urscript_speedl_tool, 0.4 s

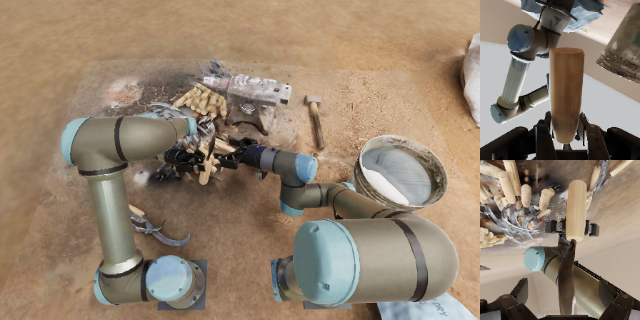R -63 721 483, -83 34 45, -54 -26 -80, 87. L -132 812 470, 86 -28 -42, 51 35 79, 35. Camera 1197, 0 86 52, 100 0 0

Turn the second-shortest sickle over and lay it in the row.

speedl(in_tool([0.003, 0.006, 0.002, -0.01, -0.01, 0.00]), a=5) # right
rq_move(2) # right
speedl(in_tool([0.000, 0.000, 0.000, 0.00, 0.00, 0.00]), a=5) # left
rq_move(255) # left
